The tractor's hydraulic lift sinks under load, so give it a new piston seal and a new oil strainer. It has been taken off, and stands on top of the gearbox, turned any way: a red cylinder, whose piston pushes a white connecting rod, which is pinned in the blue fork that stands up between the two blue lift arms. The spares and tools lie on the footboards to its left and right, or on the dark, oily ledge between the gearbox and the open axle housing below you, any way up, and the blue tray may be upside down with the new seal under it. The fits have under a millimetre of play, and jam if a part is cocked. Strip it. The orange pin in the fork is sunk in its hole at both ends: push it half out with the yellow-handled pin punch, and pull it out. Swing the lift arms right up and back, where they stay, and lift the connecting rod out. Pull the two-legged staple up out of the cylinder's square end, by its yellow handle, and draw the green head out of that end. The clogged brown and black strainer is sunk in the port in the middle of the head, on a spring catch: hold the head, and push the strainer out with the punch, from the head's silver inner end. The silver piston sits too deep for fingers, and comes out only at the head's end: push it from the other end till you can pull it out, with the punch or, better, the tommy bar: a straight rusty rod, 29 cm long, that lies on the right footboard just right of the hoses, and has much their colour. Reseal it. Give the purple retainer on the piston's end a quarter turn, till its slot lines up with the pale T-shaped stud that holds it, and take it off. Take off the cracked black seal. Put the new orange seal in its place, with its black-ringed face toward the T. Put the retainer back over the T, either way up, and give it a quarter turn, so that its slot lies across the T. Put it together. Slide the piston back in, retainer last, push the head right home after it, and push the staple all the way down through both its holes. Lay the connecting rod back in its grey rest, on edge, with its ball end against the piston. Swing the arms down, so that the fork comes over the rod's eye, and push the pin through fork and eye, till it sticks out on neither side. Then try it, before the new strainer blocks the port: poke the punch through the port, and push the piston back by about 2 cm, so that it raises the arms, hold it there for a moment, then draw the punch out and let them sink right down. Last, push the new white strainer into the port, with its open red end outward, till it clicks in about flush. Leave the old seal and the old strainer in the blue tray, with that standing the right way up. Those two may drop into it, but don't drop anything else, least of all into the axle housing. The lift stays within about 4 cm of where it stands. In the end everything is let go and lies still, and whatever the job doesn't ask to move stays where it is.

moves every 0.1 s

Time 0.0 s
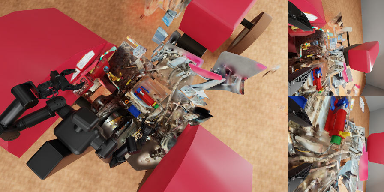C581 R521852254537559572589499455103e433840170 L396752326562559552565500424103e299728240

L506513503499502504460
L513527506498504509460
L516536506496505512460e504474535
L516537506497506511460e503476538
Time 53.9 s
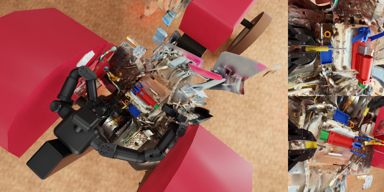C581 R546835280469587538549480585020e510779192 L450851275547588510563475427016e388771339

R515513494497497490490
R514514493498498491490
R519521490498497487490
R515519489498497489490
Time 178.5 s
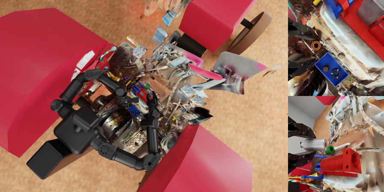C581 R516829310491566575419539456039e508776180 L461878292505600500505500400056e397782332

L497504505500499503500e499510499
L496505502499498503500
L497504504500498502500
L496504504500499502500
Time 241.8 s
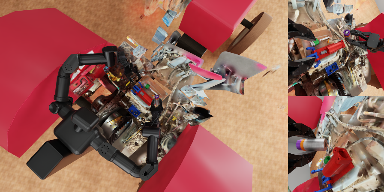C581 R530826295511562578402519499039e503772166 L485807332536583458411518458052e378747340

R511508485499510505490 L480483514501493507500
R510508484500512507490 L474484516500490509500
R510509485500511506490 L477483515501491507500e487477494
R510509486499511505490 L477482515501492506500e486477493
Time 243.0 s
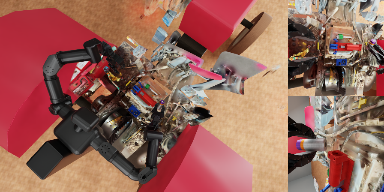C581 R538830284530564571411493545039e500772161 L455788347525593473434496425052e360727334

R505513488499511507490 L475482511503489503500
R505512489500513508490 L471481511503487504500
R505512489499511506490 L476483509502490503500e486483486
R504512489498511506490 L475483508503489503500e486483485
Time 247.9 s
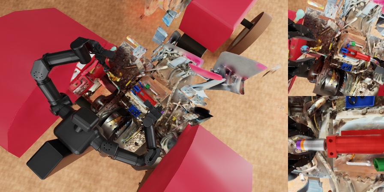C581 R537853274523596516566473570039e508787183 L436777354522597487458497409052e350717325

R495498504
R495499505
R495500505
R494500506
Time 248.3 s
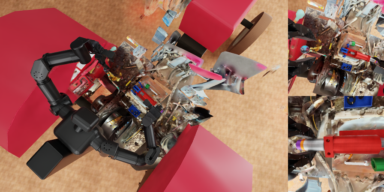C581 R536853275523596516566473570039e508787184 L436777354522597487458497409052e350717325

R495499504
R495499504
R495499505
R494500506
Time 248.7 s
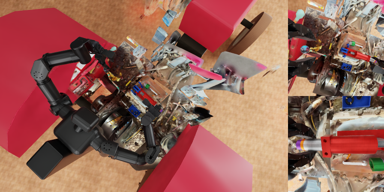C581 R534853276523596516566473570039e508788185 L436777354522597487458497409052e350717325

R495499505
R495499504
R495499505
R494500506
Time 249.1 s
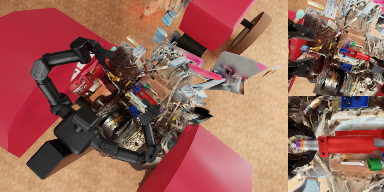C581 R533853278523596516566473570039e508788187 L436777354522597487458497409052e350717325

R495500505
R495499504
R495499505
R494499506
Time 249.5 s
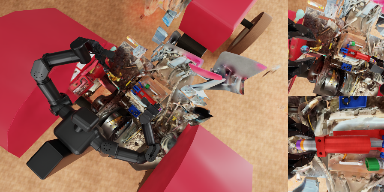C581 R532853279523596516566473570039e508789188 L436777354522597487458497409052e350717325

R495500505
R497500502
R498499501
hold
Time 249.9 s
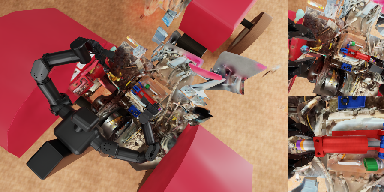C581 R530853280523596516566473570039e508789189 L436777354522597487458497409052e350717325

hold
hold
R499499501500499500519
R500500501500499500519
R500500500500500500515
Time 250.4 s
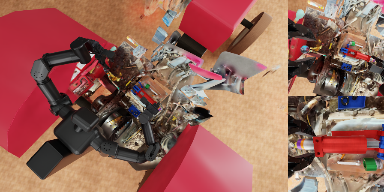C581 R530852281523596516565472571053e508789189 L436777354522597487458497409052e350717325

R500501500500500500506
hold
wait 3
R497490498
R494479496
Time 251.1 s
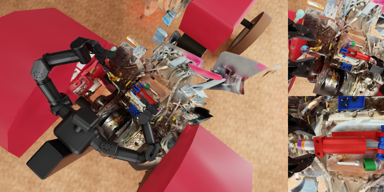C581 R529850280523596516565473571056e508788189 L436777354522597487458497409052e350717325

R495472496
R496471496
R493471514500499504510
R491472533500498508510
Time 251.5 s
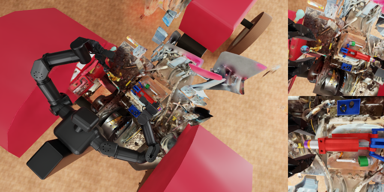C581 R526840282519597515566477572061e509785192 L436777354522597487458497409052e350717325

R490480542501497509507
R492488540501497509500
R493493532501497508500
R492496532501498507500e500492528
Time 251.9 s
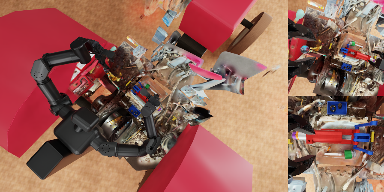C581 R523836297506598517565484574065e510785205 L436777354522597487458497409052e350717325

R491500534500498508500e498492531
R493501532500497507500
R492506530500498507500
R491510532500498507500
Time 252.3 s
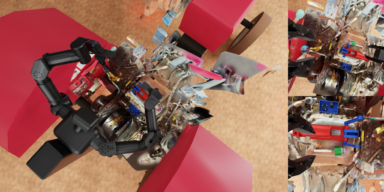C581 R519838310495599516563490577065e508784217 L436777354522597487458497409052e350717325

R491510530500497507500
R491514528500498507500
R492518526500499506500e491500526
R491520523500498506500e490500524
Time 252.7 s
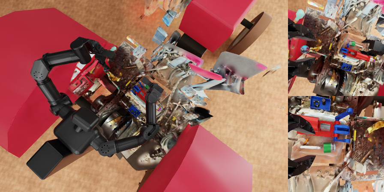C581 R515844321485597517561496579065e505785228 L436777354522597487458497409052e350717325

R497512512499499503500
R497511508
R496513508500500502500
R495515507
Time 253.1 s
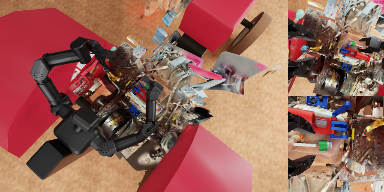C581 R515848325483597517561497579065e502786233 L436777354522597487458497409052e350717325

R496513505499499502500
R496510505
R497509503499500502500
R497508502
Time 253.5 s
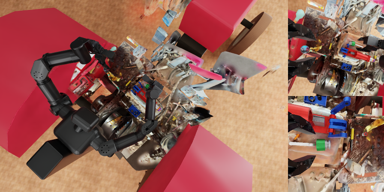C581 R514851327481597516560499580065e501787235 L436777354522597487458497409052e350717325

R498507502
R497506503
R497507502500499501500
R497506502
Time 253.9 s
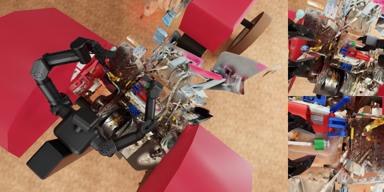C581 R513853328480597516560499580065e500788237 L436777354522597487458497409052e350717325

R498504500
R498502500
R499502500
R499502500
R498502499
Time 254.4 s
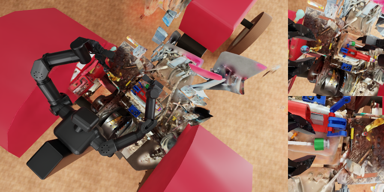C581 R513854328480597516560499580065e500788237 L436777354522597487458497409052e350717325

R498502499
R499502499
hold
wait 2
R498510501
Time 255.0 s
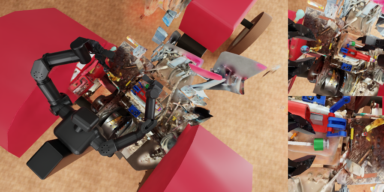C581 R513854328480597516559499580065e499788237 L436777354522597487458497409052e350717325

R496518502
R493521502
R494518502
R496514501
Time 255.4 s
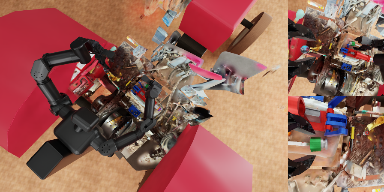C581 R511861329480597516560499580065e498791238 L436777354522597487458497409052e350717325

R498508501
R498507501
R498507501
R498508500499500500500
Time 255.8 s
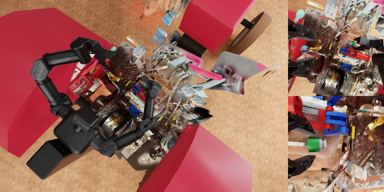C581 R511863330480597516560499580065e497792239 L436777354522597487458497409052e350717325

R498507501
R498507501
R498507501
R498506500
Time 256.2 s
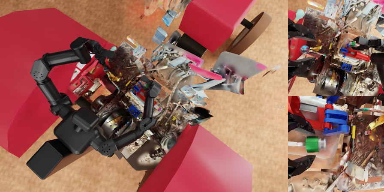C581 R510866330479597515560500580065e496793240 L436777354522597487458497409052e350717325

R498504500500500500471
R499502500500500500471
R499501500500500500477
R500500500500500500489
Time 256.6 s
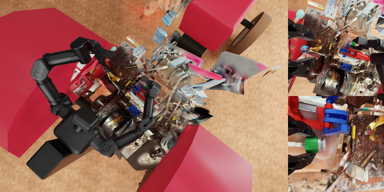C581 R510867330479597516560500580048e496793240 L436777354522597487458497409052e350717325

R500500500500500500489
R499500500500500500489
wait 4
R500486500
R500472500
R513460490
R524457478
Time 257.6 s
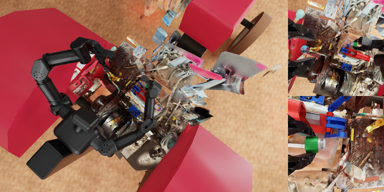C581 R512857326479597514559501580048e499790236 L436777354522597487458497409052e350717325

R533460468501502499490
R531463467
R526470470501502500490
R522476474
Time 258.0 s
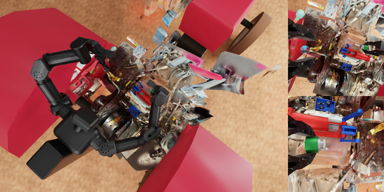C581 R524845313480597515562500579048e506785224 L436777354522597487458497409052e350717325

R519480475
R512487485
R514488484
R515487478501501500490
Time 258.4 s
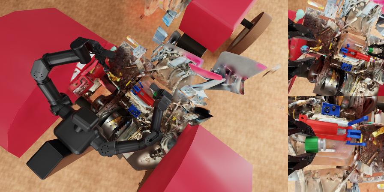C581 R529841305480597516562500579048e508782217 L436777354522597487458497409052e350717325

R522484472
R513489484e504489486
R513492484e503489486
R518492475500501499490
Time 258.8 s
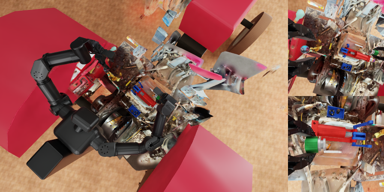C581 R536837296480597517563500578048e510780210 L436777354522597487458497409052e350717325

R523491468
R512493481
R512495482
R514496476500501500490
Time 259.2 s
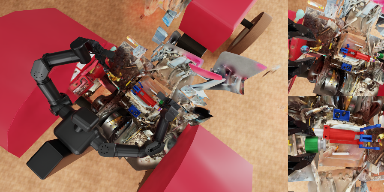C581 R542836287481597516564500577048e511778203 L436777354522597487458497409052e350717325

R520497468500503500490
R512498481
R511502480
R512505474501501500490e499495481
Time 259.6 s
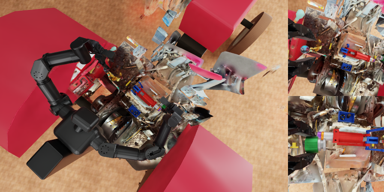C581 R546836279481597517564499576048e511778197 L436777354522597487458497409052e350717325

R518507466500504500490e498495476
R512503479
R505511484
R503520480501501500490
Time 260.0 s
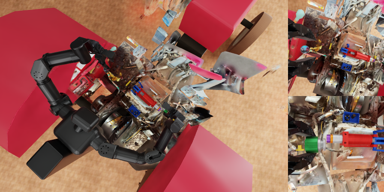C581 R551840268482597518567499574048e510777189 L436777354522597487458497409052e350717325

R503525474
R501516484499502500490
R495514496
R491514502
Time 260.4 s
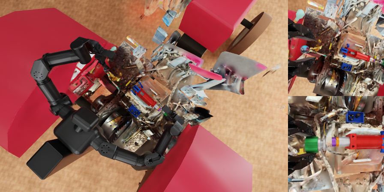C581 R551847263483597518569499572048e509779185 L436777354522597487458497409052e350717325

R490515501
R492512501
R494509501
R495507501
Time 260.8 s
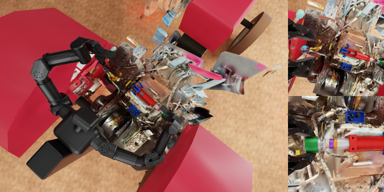C581 R548852264483597518569499573048e509780184 L436777354522597487458497409052e350717325

R496506501
R496505501
R497505500501501500490
R497505500
